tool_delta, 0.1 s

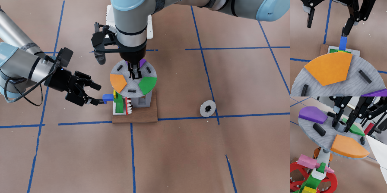R -136 601 287, 85 51 -17, 9 -45 -89, 86. L -16 530 335, 1 100 0, -20 0 98, 25. Camera 804, 4 90 43, 100 -4 0

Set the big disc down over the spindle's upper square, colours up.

R500500500500500500501 L498500507500500500475
